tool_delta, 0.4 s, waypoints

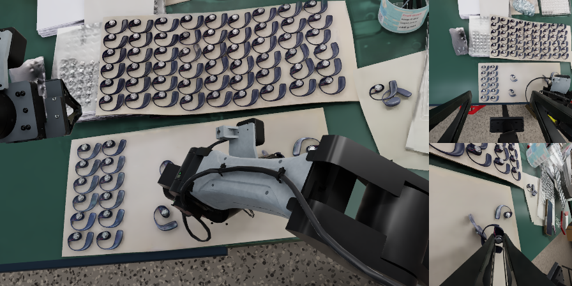R -15 679 246, 50 69 52, 83 -55 -7, 16. L -324 421 250, 0 88 47, 100 -2 4, 98. Camera 732, -18 90 40, 98 20 0

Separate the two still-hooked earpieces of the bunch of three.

R518503474506543510495 L500500500
